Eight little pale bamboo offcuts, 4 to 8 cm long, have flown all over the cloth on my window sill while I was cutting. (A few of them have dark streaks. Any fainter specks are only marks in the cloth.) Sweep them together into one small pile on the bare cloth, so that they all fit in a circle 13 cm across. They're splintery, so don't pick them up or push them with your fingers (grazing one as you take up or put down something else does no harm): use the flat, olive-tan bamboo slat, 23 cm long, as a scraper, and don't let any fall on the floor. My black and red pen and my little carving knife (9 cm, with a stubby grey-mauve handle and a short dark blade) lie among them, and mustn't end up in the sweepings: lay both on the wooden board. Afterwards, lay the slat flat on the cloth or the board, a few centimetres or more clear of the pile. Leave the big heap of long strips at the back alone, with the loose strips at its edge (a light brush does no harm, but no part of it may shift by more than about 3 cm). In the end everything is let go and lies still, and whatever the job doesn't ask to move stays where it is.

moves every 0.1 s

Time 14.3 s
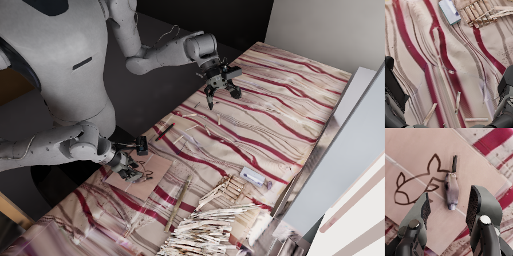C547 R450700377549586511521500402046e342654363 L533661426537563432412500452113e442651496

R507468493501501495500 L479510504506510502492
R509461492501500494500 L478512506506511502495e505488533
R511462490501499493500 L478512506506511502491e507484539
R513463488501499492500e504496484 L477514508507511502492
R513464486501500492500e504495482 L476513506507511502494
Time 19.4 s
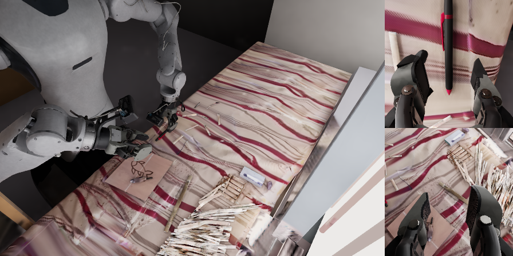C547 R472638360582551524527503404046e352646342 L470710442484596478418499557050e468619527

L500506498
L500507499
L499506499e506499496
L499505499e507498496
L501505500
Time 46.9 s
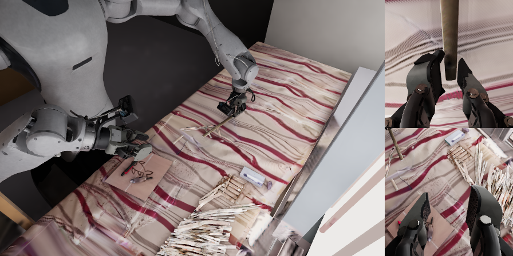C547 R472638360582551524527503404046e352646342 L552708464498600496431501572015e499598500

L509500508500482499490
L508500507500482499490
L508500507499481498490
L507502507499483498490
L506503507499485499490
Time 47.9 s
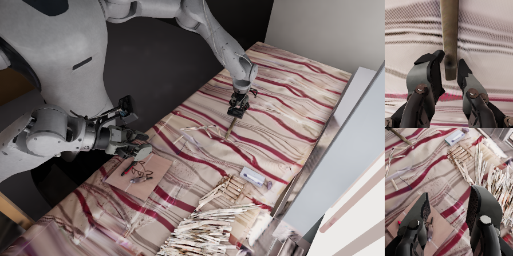C547 R472638360582551524527503404046e352646342 L555713468502600495409504542015e499600499

L478502507500502500490
L473501509501502500490
L473501508501502500490
L471501508
L471501509
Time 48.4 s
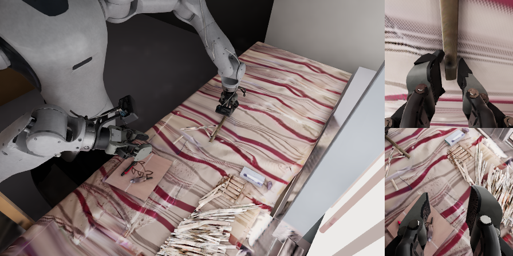C547 R472638360582551524527503404046e352646342 L543713471503600496411504545015e495596510

L471501511
L471501512
L471501512500498501490
L472501511
L482501508501498500490
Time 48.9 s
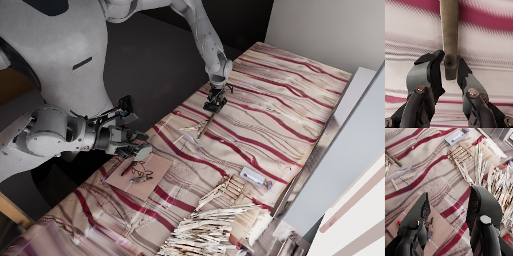C547 R472638360582551524527503404046e352646342 L530713476503600496410504543015e491592518

L485501507
L485501506500498500490
L485501507
L489501505
L492501504
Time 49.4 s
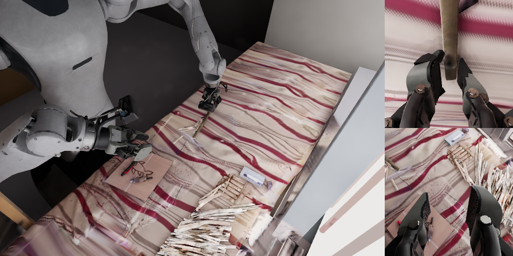C547 R472638360582551524527503404046e352646342 L524713479503600496409504541015e489591521

L498498502
L503496500
L507494497
L508493496
L506495497
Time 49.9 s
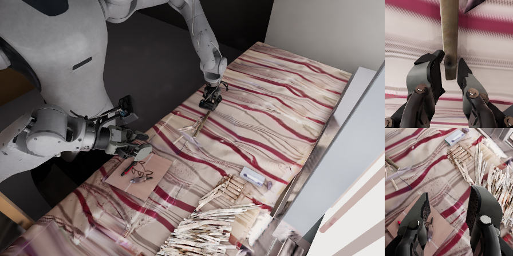C547 R472638360582551524527503404046e352646342 L525711478502600496409504541015e488590522

L503498499
hold
hold
L501494499
L501489497
L500490486500506500490
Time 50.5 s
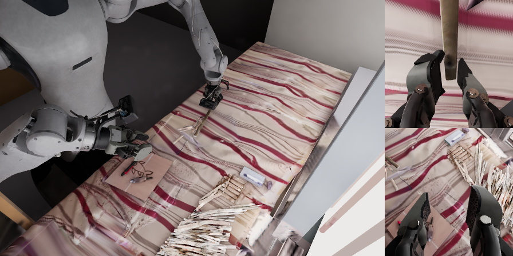C547 R472638360582551524527503404046e352646342 L525709478502600497409503542015e489590522

L499494477500512500490
L498497466499516500490
L498499462499518500490
L498499460499519500490
L499499461499518500490
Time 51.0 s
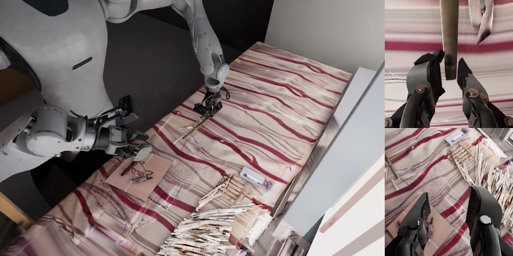C547 R472638360582551524527503404046e352646342 L524708462501600496426503567015e493592515

L499499461499518500490
L499500462500519499490
L498500462500519499490
L497500462500518500490
L498500463500518500490
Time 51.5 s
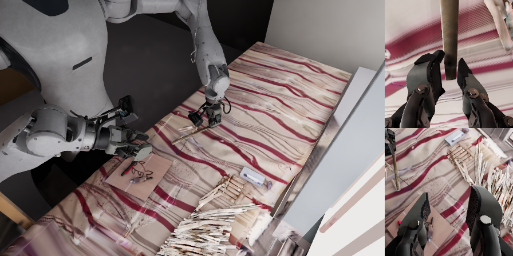C547 R472638360582551524527503404046e352646342 L524708445500600496449504586015e498595504

L498500463500519500490
L498500463500519500490e512494464
L498500463500518500490e511491461
L501499465500518499490
L500499466500518499490
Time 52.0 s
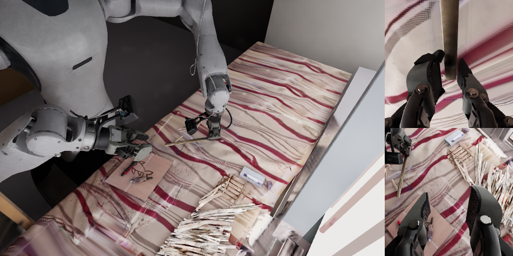C547 R472638360582551524527503404046e352646342 L523708426499600496483504598015e503594486

L499506475500513500490
L499512483500508500490
L500514494501503500490e500501481
L498513499e500500485
L501508502500503499490
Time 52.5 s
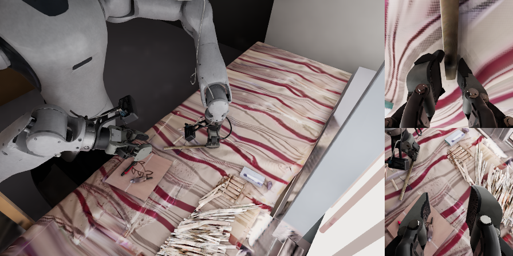C547 R472638360582551524527503404046e352646342 L522713420498600496493504600015e503595476

L501504501500504499490
L499501502500506500490
L499500502500508500490
L500500504500511499490
L501500505500513499490e501490494
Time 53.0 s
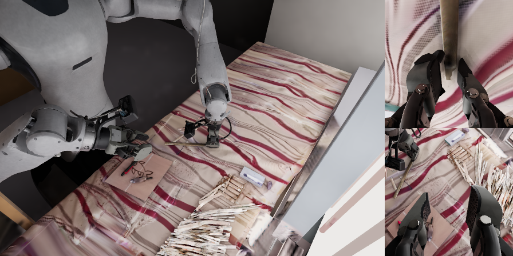C547 R472638360582551524527503404046e352646342 L523713421498600495507505600015e504593476

L501500507501513500490e501490494
L503500508501514499490
L504500507500514499490
L503500507500513500490
L504500507500513500490
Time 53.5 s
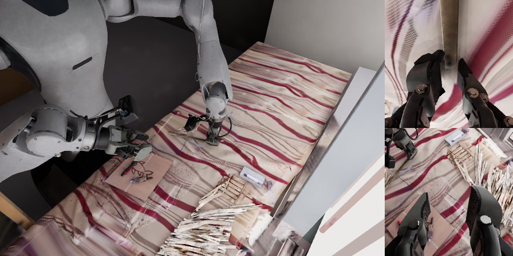C547 R472638360582551524527503404046e352646342 L524713425498600496531504595015e504589474

L505500507500513500490
L505500508501513499490
L505500508501513499490
L505500507500513500490
L505500507500513500490
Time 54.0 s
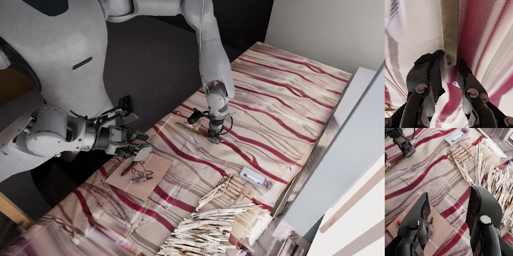C547 R472638360582551524527503404046e352646342 L526713428498600496553504585015e504587474

L506500507500512500490
L505500507500511500490
L505500506500509499490
L504500505500507499490
L502500503500505500490
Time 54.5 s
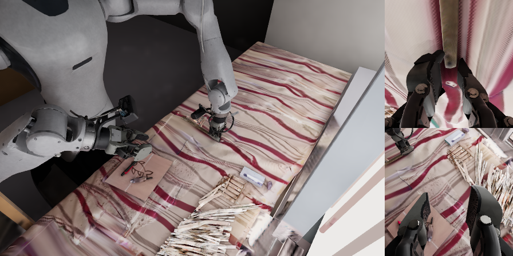C547 R472638360582551524527503404046e352646342 L528713431497600496566504575015e504586474

L501500502501503500490
L499497499
L496495496
L495494494
L495493495
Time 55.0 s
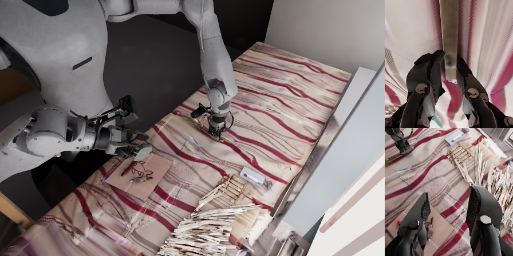C547 R472638360582551524527503404046e352646342 L528712430498600498567503574015e504585474

L497495496
L498498498
hold
hold
L501495501
L502490503
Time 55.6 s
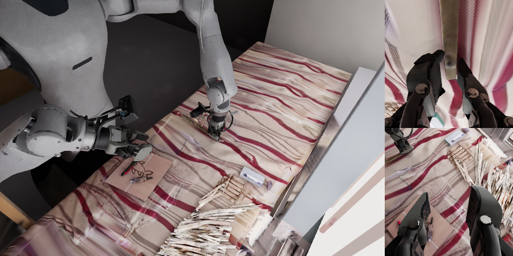C547 R472638360582551524527503404046e352646342 L527710430497600497568504574015e504584474

L512491514500499499490
L521496524501498499490
L518499522
L519499522502498498490
L521500525502498498490
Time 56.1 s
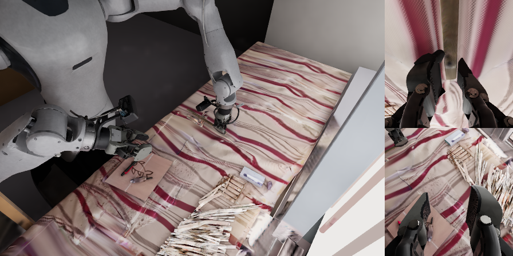C547 R472638360582551524527503404046e352646342 L535708439499600499566501575015e505582479

L526500530502498498490
L517500520
L516501521501498499490
L520501525501498499490
L526501532503497498490
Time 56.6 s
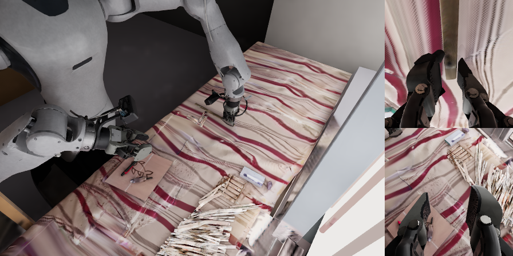C547 R472638360582551524527503404046e352646342 L546707451502600501563498577015e504583482

L516502521
L514505520
L518508524501499499490
L514512520502498499490
L504516508
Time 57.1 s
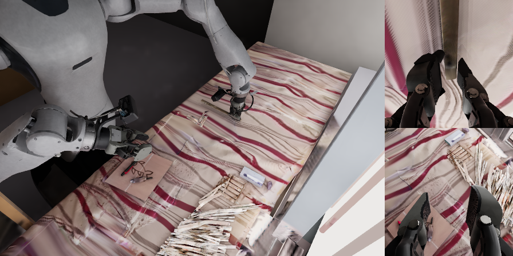C547 R472638360582551524527503404046e352646342 L554711461504600503561495579015e504587483

L495513496
L493508492e499506500
L488504484e500501501
L483503480
L487501486
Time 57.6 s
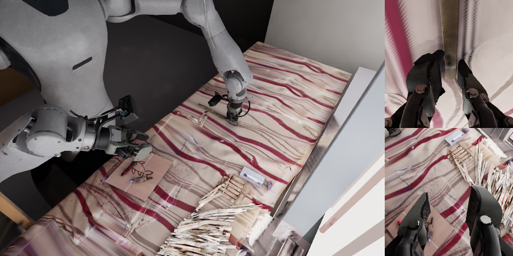C547 R472638360582551524527503404046e352646342 L550713456504600504561495579015e504589482

L488501485
L489501486
L489501485
L491501489
L492501491
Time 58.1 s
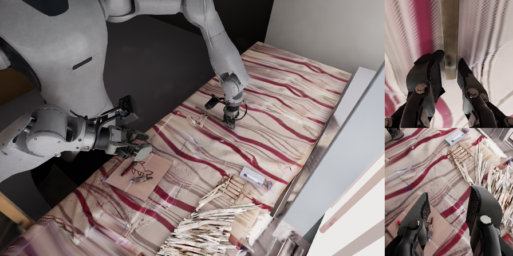C547 R472638360582551524527503404046e352646342 L546713451504600504561495579015e504588481

L497498496
L500496500
L503494504
L504493506
L502496504
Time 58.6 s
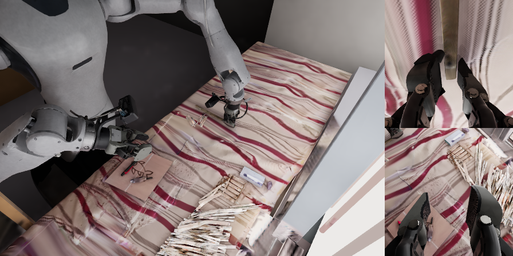C547 R472638360582551524527503404046e352646342 L546711451503600503561496579015e504587482

hold
hold
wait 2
L502500504
L504499507
L510498516499500500490
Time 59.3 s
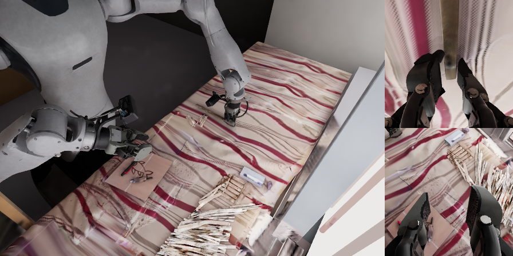C547 R472638360582551524527503404046e352646342 L547711453503600502562496578015e504587483

L513498521498500501490
L511499518
L508500515
L507500514499500501490
L508500515
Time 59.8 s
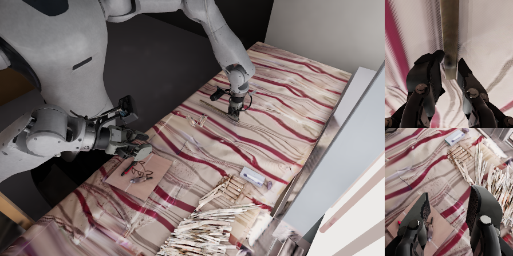C547 R472638360582551524527503404046e352646342 L552710461501600500562499578015e504587486

L507500513
L505500509
L503501506
L501504504
L501506503
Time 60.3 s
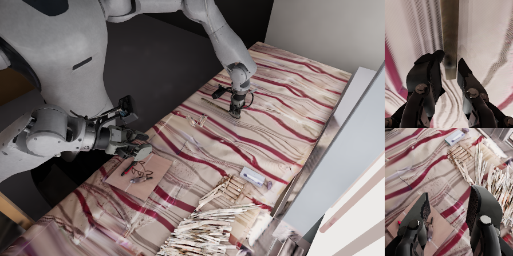C547 R472638360582551524527503404046e352646342 L554711464501600500562499579015e504588487

L501507502
L501506500
L500505499
L500504498
L500502498499500501528
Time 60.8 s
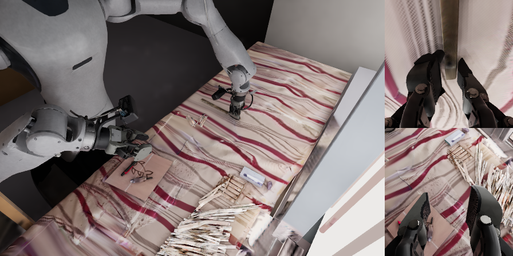C547 R472638360582551524527503404046e352646342 L554713465501600500562499579017e504590486

L500501498499500501528
L500501499500499500523
L500501499500500500506
L499500498
hold
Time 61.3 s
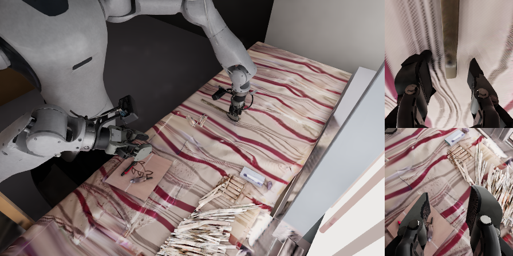C547 R472638360582551524527503404046e352646342 L554713465500600500562500579041e503591486

hold
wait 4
L501494500
L501488500
L500473503
L499461505
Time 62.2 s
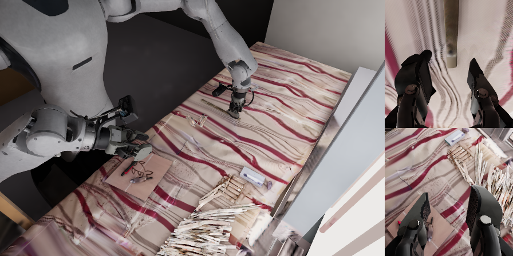C547 R472638360582551524527503404046e352646342 L554706465500600500562500579041e503585489

L499455507500499500514
L498455510500499500514
L497468510500500500514
L498479507499500500507
L498491504
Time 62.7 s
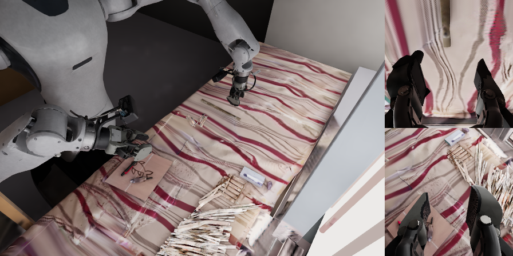C547 R472638360582551524527503404046e352646342 L553690468501600500562500579059e501574499

L500498502
L499501502
L499501502
L499501502
L499501501
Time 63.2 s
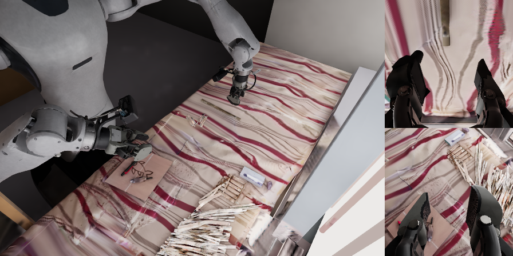C547 R472638360582551524527503404046e352646342 L553689469501600500561500579059e500574500

hold
hold
hold
hold
hold
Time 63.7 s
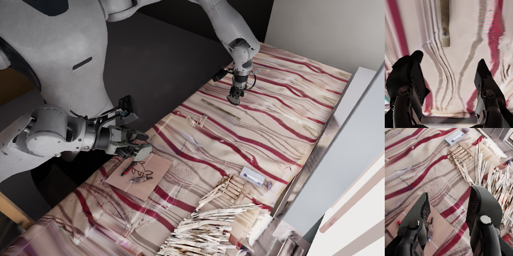C547 R472638360582551524527503404046e352646342 L553689469500600500561500579059e500574500

hold
hold
hold
hold
hold
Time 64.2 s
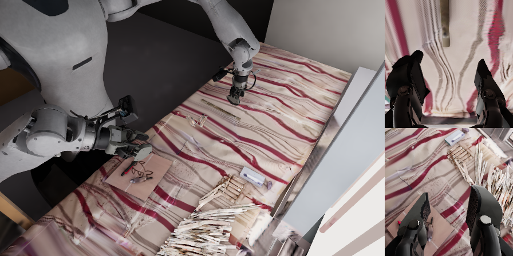C547 R472638360582551524527503404046e352646342 L553689469500600500561500579059e500574500

done
